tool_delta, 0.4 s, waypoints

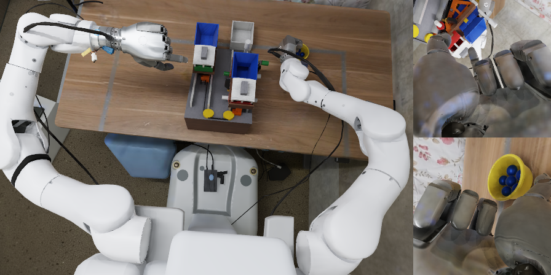R 378 982 564, 78 53 32, 34 6 -94, 92, tips -76 -109 235, -74 -220 235, -29 -143 139, -8 -144 134, 11 -149 126. L -85 668 356, 47 83 28, 85 -52 11, 35, tips -66 144 221, -65 190 222, -33 153 124, -12 156 120, 8 161 112. Camera 1037, 0 98 20, 100 0 0

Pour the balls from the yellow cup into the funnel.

R501501506500504498503t500500500i500500500l500500500 L497493510500500500503t500501500i500500500r500500500
